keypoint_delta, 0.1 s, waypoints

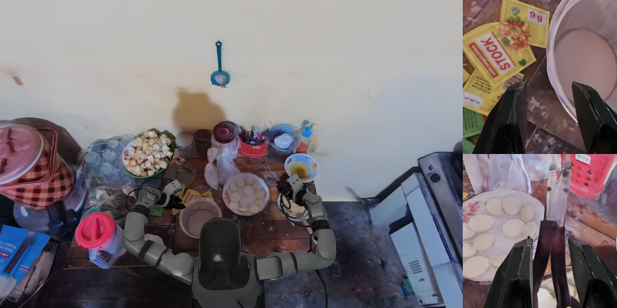R 218 1033 523, -57 46 67, 76 1 65, 29. L -205 1079 457, 62 77 14, 53 -29 -80, 37. Camera 1190, 0 83 55, 100 -1 0

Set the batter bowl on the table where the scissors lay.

R500500499522501519478501482 L502505496512489506505495509
